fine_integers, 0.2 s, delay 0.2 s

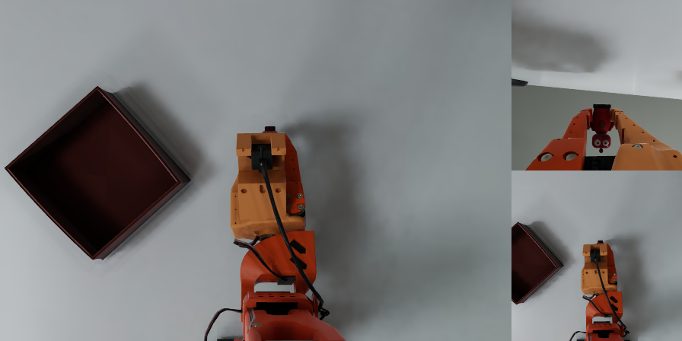R 216 1 43, 91 3 -42, -7 99 -9, 17. Camera 172 42 577, 4 -4 -100, 4 -100 4
21596,134,4302,-1323,19955,-435,1699

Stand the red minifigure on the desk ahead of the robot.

21598,-516,2564,-1060,19869,-585,1406
